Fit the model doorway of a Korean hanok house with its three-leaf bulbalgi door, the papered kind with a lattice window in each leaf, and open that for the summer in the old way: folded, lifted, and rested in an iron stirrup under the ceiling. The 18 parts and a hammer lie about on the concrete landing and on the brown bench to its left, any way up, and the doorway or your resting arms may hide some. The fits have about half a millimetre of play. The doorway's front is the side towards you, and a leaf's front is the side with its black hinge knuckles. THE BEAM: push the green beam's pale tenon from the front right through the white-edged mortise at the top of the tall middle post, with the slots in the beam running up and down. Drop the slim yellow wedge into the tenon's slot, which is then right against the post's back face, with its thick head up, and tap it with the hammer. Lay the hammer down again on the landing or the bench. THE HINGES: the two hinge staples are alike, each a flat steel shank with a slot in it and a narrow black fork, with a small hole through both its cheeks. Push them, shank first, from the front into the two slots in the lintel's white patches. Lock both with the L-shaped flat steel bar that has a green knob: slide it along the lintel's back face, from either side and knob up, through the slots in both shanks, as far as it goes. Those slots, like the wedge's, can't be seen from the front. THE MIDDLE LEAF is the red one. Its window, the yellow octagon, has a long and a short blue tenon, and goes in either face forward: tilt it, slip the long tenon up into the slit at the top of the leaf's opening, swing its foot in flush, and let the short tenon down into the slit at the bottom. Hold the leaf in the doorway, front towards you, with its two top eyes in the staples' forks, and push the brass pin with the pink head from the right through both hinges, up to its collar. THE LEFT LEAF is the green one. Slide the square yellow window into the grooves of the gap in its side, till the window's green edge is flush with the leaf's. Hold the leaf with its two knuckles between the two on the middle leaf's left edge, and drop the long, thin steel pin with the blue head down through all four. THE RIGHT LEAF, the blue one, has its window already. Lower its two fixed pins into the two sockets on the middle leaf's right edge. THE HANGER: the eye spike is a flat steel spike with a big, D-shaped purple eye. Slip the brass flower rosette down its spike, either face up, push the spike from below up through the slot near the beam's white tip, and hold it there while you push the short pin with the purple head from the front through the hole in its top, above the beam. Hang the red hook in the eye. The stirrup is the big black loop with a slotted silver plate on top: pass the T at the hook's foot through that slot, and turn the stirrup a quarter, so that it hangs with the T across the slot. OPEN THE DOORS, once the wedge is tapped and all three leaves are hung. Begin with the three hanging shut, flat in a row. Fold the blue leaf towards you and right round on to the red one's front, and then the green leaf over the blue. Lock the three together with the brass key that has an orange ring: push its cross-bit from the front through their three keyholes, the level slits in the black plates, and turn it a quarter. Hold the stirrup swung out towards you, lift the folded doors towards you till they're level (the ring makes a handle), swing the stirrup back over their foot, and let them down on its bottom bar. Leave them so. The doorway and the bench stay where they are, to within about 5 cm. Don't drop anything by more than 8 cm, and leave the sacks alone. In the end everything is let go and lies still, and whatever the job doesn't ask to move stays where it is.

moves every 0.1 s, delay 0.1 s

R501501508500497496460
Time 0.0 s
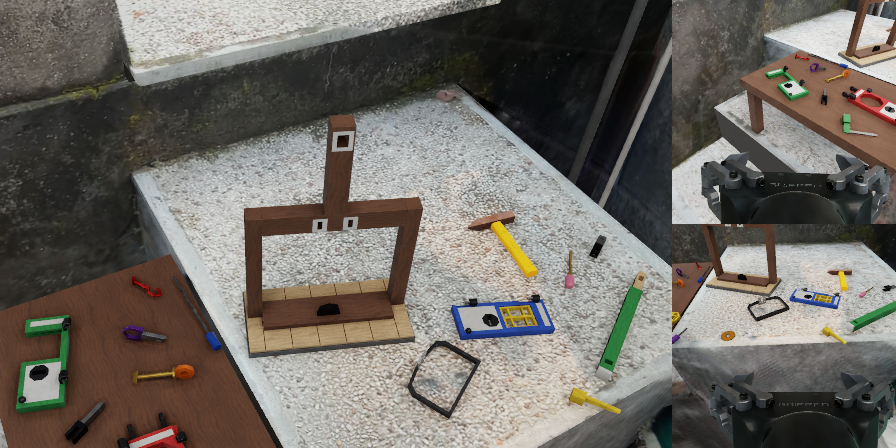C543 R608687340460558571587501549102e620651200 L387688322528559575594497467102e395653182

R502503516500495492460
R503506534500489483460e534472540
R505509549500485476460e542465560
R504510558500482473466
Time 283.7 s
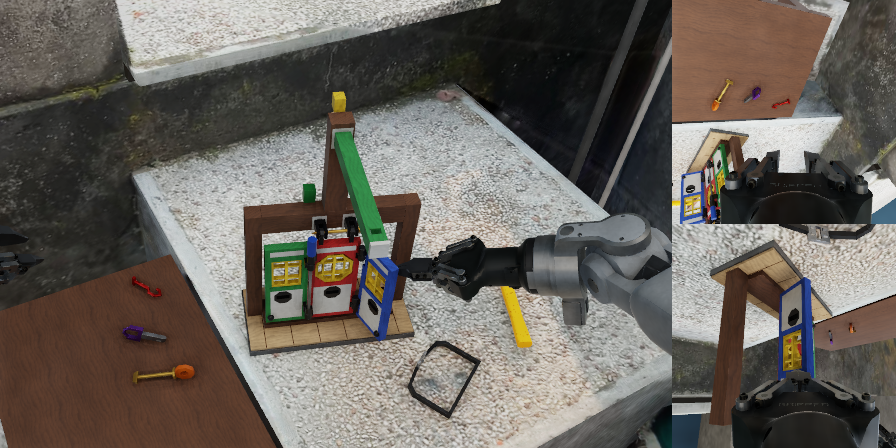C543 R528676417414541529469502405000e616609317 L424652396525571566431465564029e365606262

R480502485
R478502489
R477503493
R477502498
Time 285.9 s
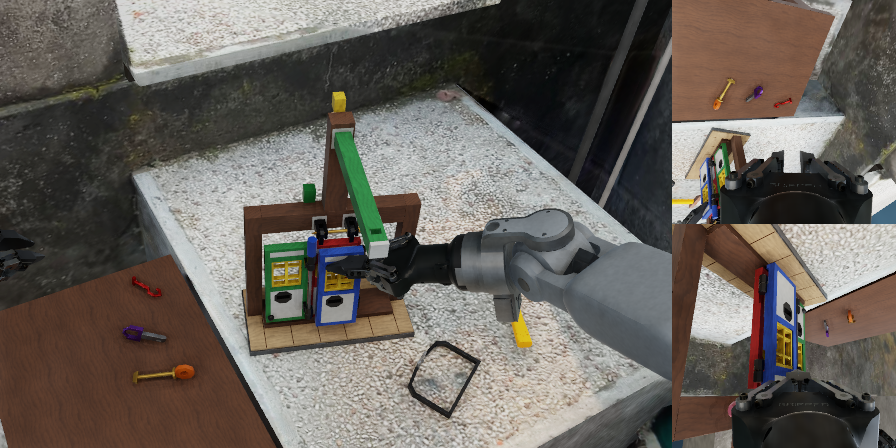C543 R508676417414542529469502405000e609607322 L426653396527571565432467565009e366604263

R529493481500501499500 L530511516499504494500e514475519
R543495487501505495500 L537515520498505493500e518471527
R553496493502508491500 L536517522498504493500
R561495497503510488500 L539519523498505492500
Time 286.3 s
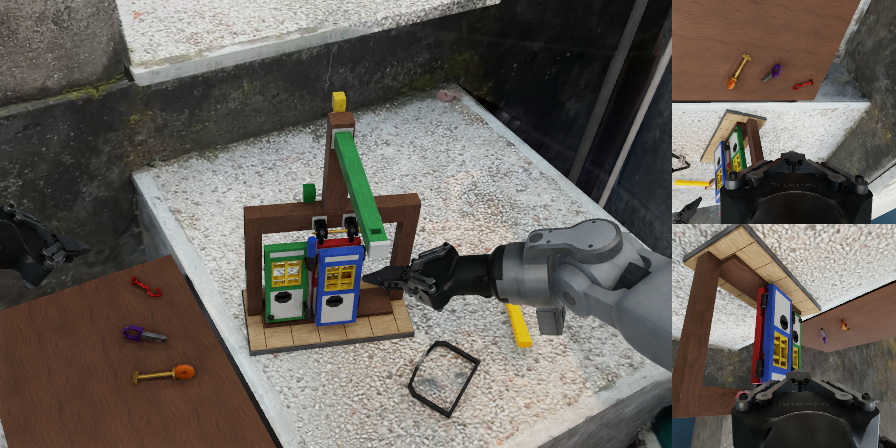C543 R522674411418546533465504406000e618604312 L440658402538570561433475570000e371597272

R563496497504510488500 L541517523498505491500
R564495497504510488500 L542516523498505491500
R564497497503510488500 L542517523498505492500e520498540
R563495498504510488500 L542516524498506492500e521501540
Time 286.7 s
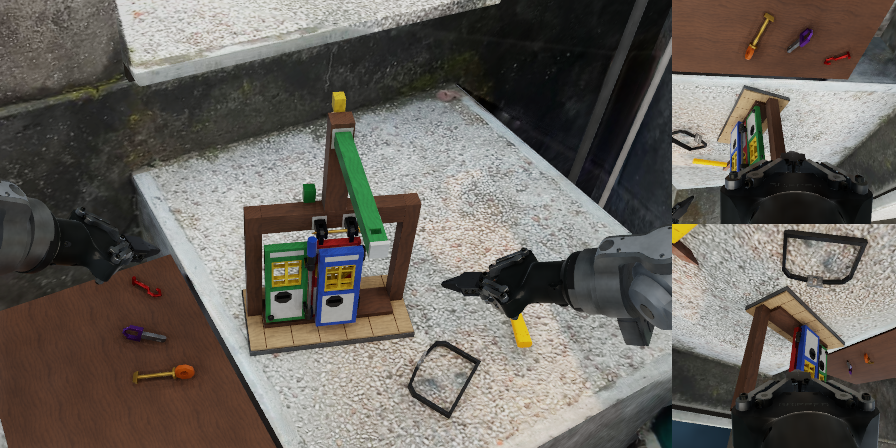C543 R549674410434559546453516413000e627600295 L459665410551566555436486576000e378596287

R564495498504510488500 L541516524498506492500
R562495497503510489500 L535514522498504492500
R559496498503510489500 L532513520499503493500
R549497498503508491500 L526509517499503494500
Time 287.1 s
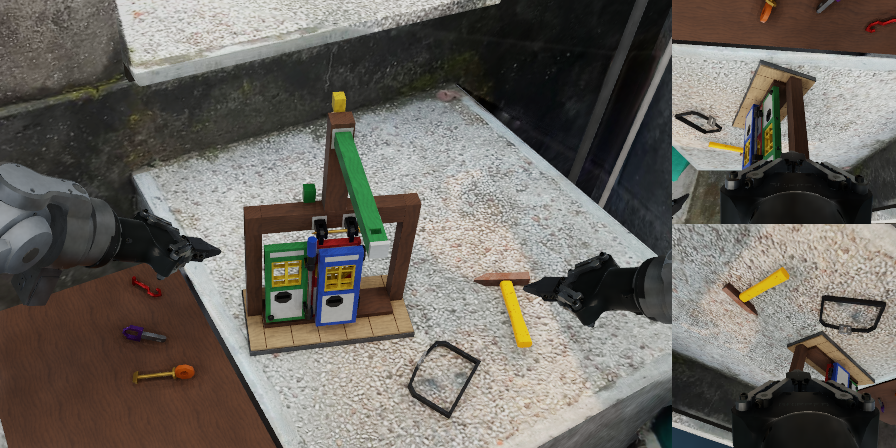C543 R575673409453567557445528421000e633601282 L476672418563561549441496581000e386598302

R539497498503506493500 L521508512499503496500
R526499498502504495500 L512503510
R515499499501502497500 L509502506500501498500
R506500499 L505500504
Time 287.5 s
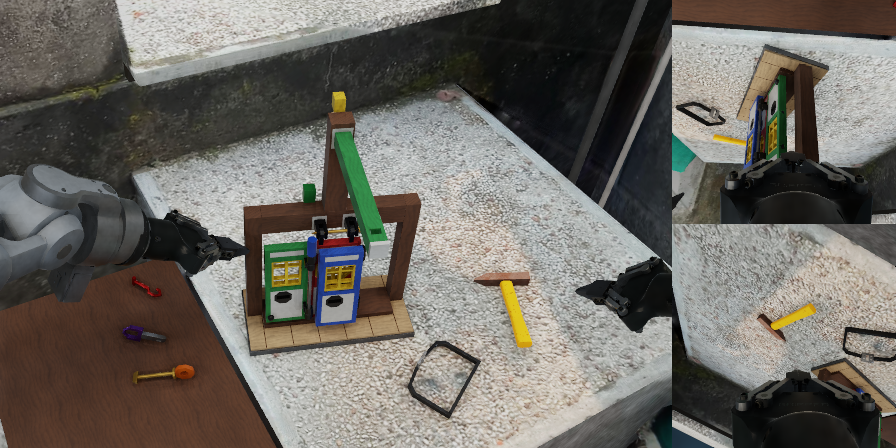C543 R589672408465569563442536427000e636602275 L483675422567558546444500583000e391601309

R502501499 L502500502
R501502499 L502498501
R501501499 L502498501
L502499501
L501499501
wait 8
L502501501
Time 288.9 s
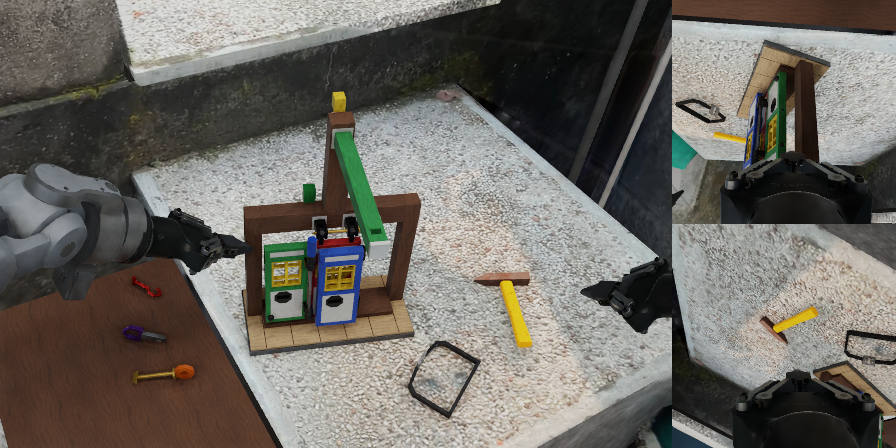C543 R590672408465570563442537427000e636602274 L484675423568558545444501583000e392602310

L503502502
L503503502
L501503503
L501503503
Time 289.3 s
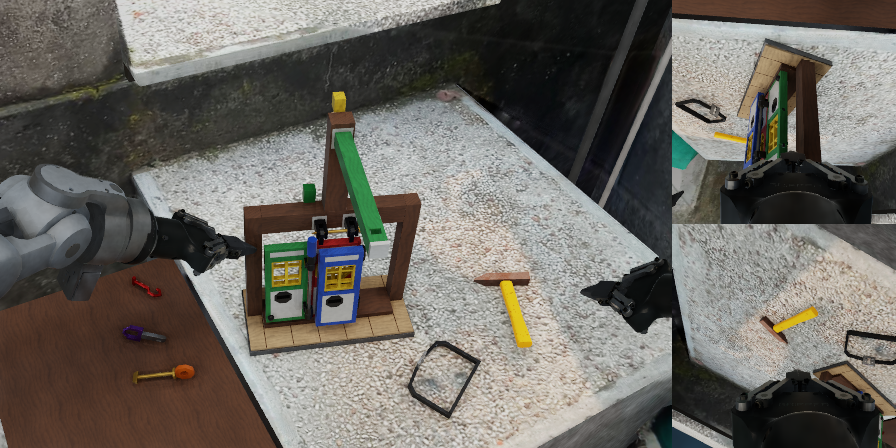C543 R590672408465570563442537427000e636602274 L485676423568558545444501583000e392603311

L502503503
L503503503
L502503503
L502503503
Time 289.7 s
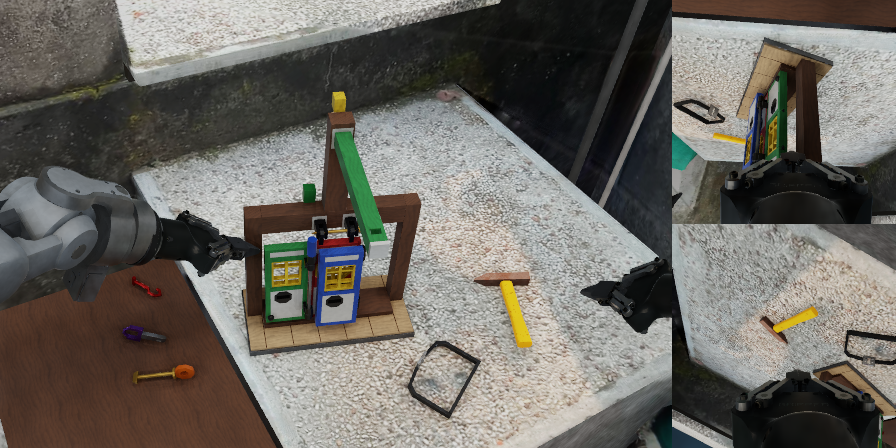C543 R590672408465570563442537427000e636602274 L486677424568558545444501583000e393603312

L502503503
L502503503
L501502503
L502501502
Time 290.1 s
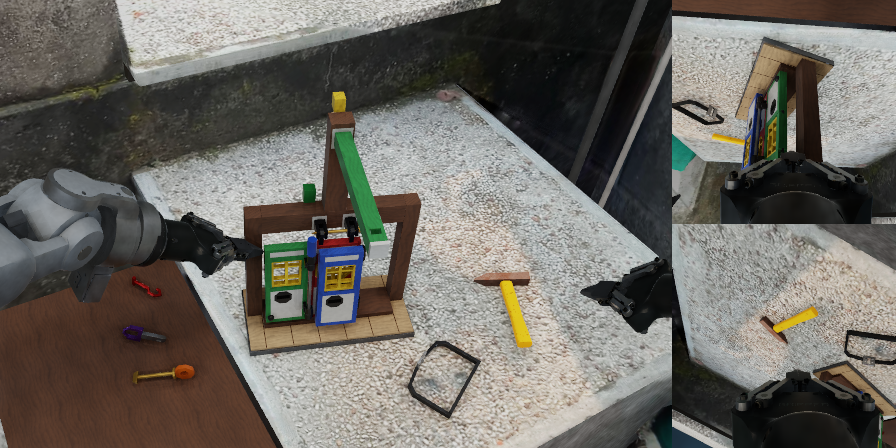C543 R590672408465570563442537427000e636602274 L487679425568558545444501583000e394604313

L503500502
L503500502
hold
hold
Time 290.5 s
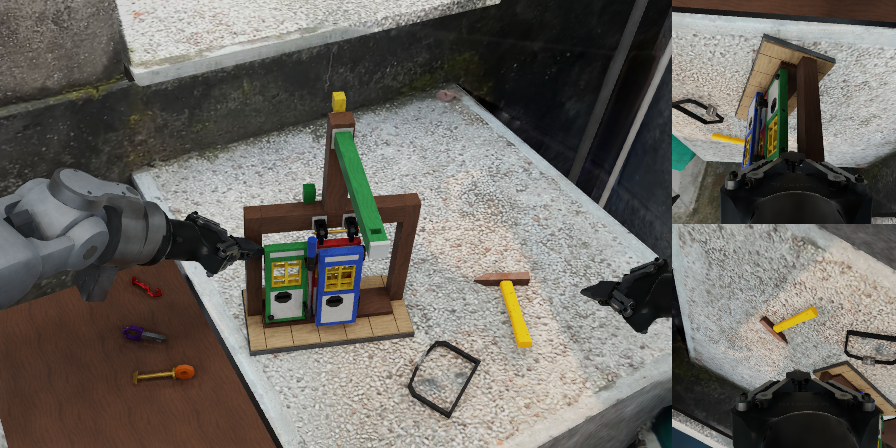C543 R590672408465570563442537427000e636602274 L489679425568558545444501583000e395604314

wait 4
L501500499
L503500498
L504500496
L505500493
L504499489
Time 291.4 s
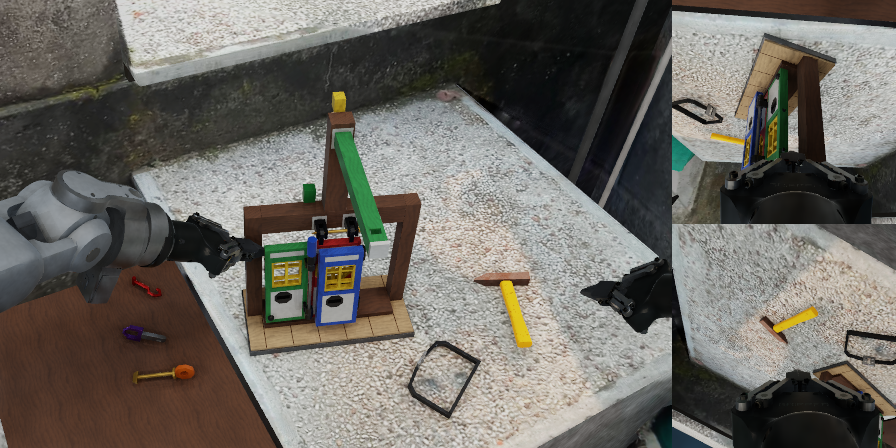C543 R590672408465570563442537427000e636602274 L490679425568558546444500583000e395604313

L502499487
L502500486
L502501485
L504501482
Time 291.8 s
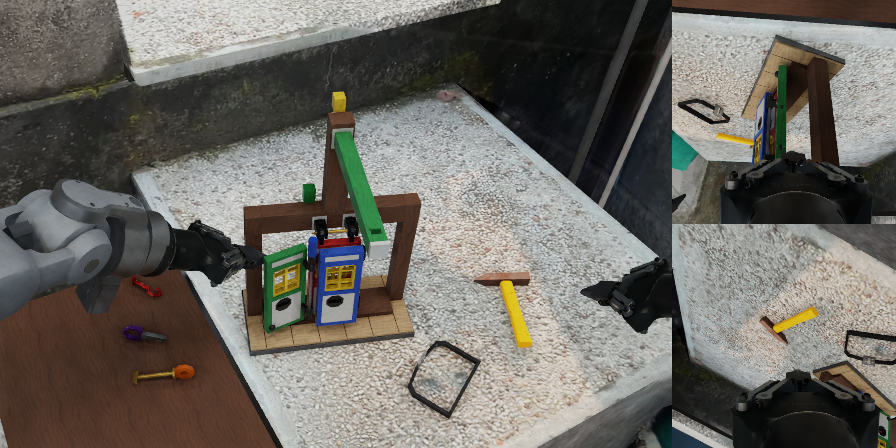C543 R590672408465570563442537427000e636602274 L490678421568557546444500583000e393603311

L506501481
L510501479
L512502479
L515502481
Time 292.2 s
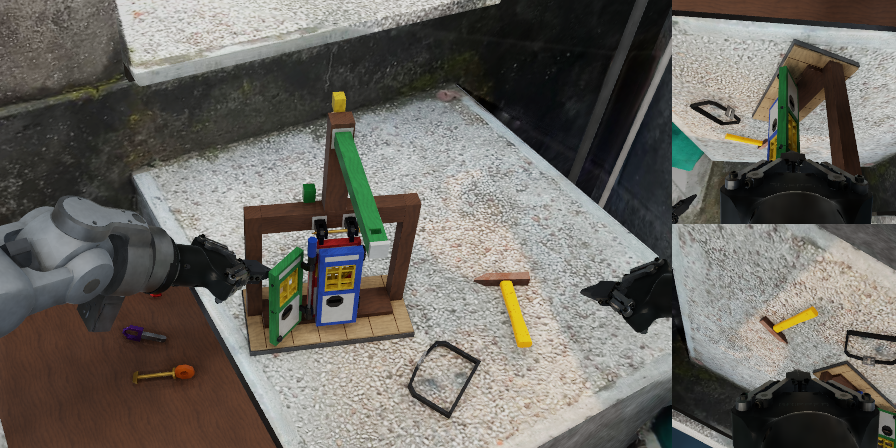C543 R590672408465570563442537427000e636602274 L493678414568557546444500583000e391602309

L518501482
L521499486
L523499489
L524500493
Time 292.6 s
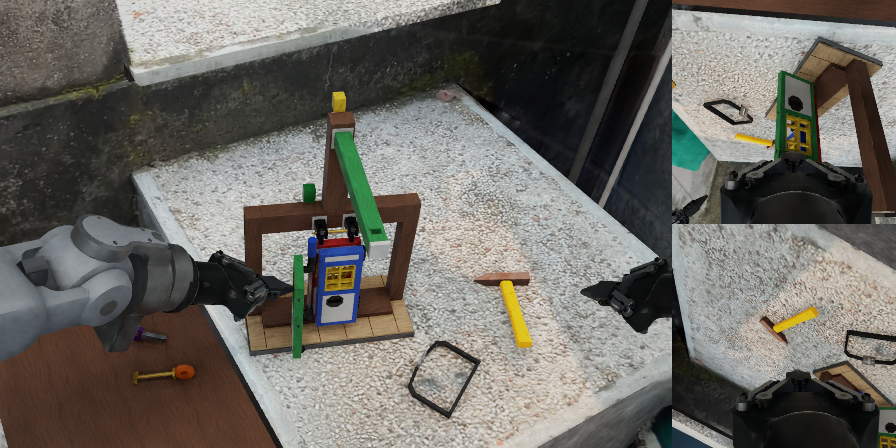C543 R590672408465570563442537427000e636602274 L500678408568557546443501582000e391600309

L524501496
L523502501
L522501504
L517500509
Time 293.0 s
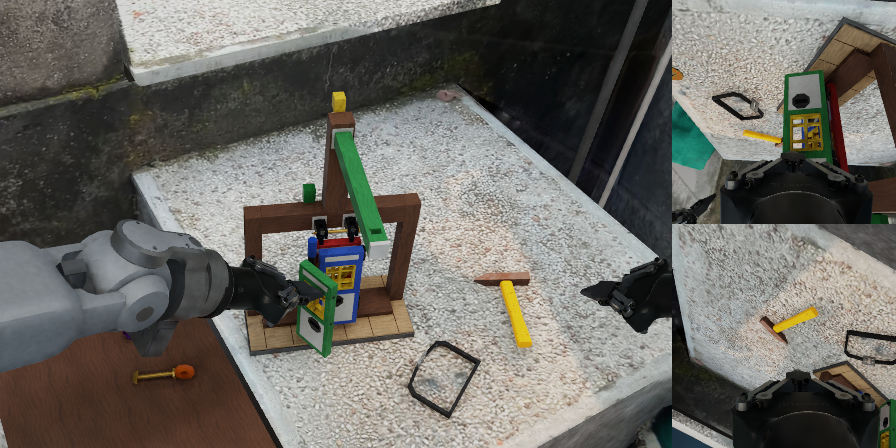C543 R590672408465570563442537427000e636602274 L510678407568557545444501583000e396600312

L514500511
L510500511
L508500510
L506500510
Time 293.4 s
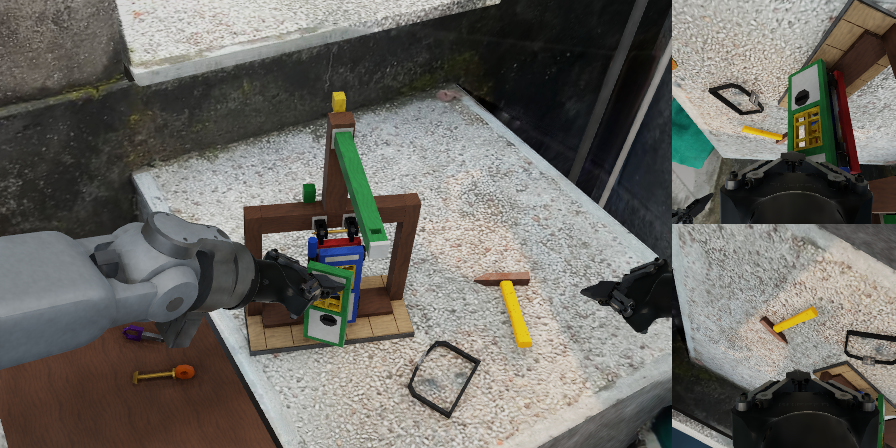C543 R590672408465570563442537427000e636602274 L516678411568558545444501583000e402600317

L505501510
L503500508
L502500507
L502500506
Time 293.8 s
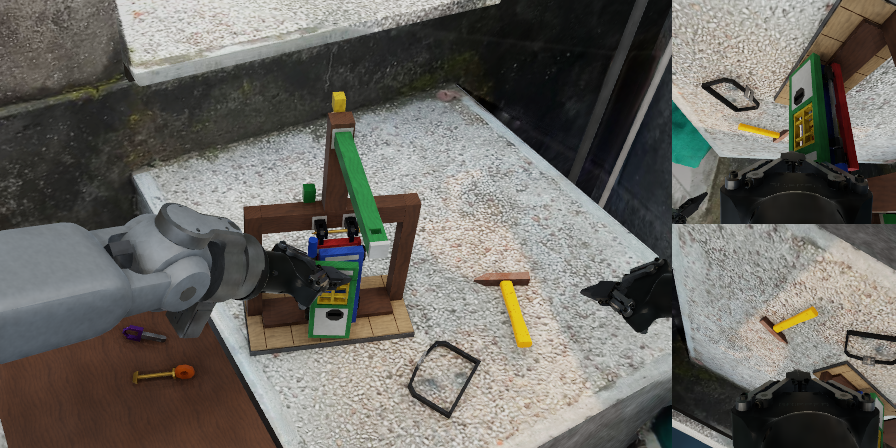C543 R590672408465570563442537427000e636602274 L518678415568557546444500583000e405601319

L502500506
L501500503
hold
hold
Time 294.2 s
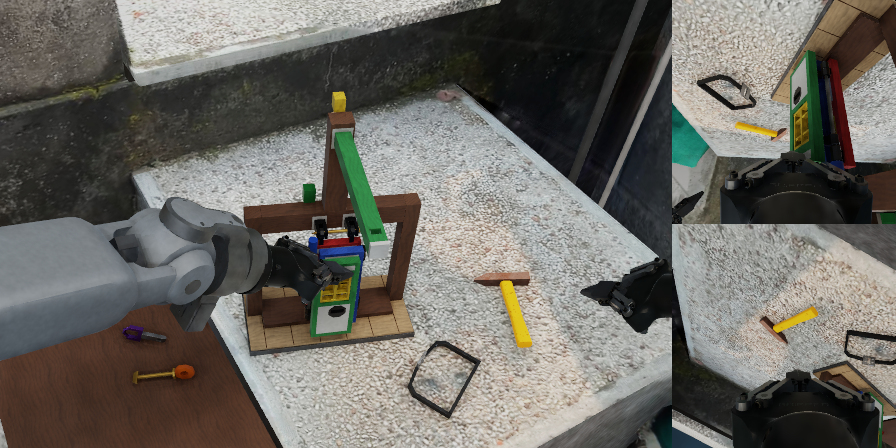C543 R590672408465570563442537427000e636602274 L518678416568557546444500583000e406601320

hold
L497497493
L494493486
L488491479500501501500
L485493475
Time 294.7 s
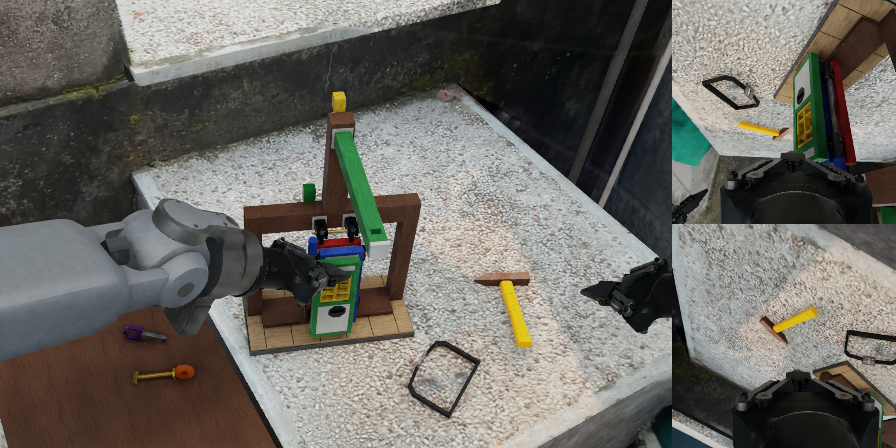C543 R590672408465570563442537427000e636602274 L516676413568557545444501583000e403600317

L473507479497505506500
L464519484495510510500
L449526492495511513522
L441529495495512515522
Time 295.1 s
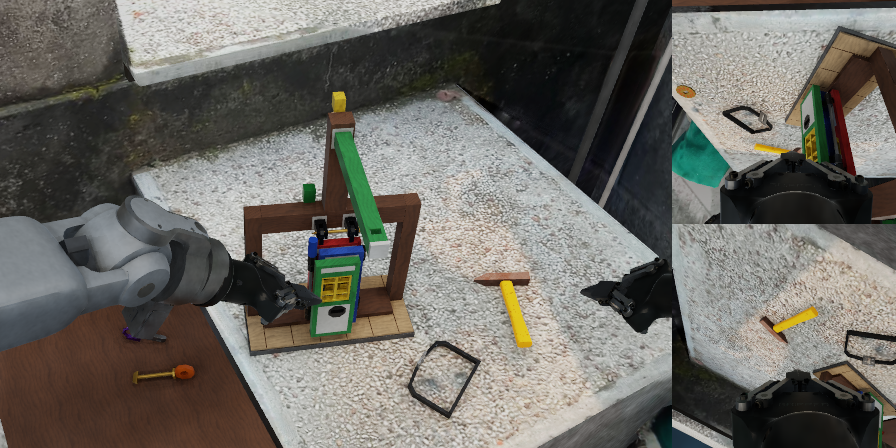C543 R590672408465570563442537427000e636602274 L505681404566566535454499589002e398597312

L439530494495513515518
L439529494495513515505
L442528494495513515500
L444527495495513515500
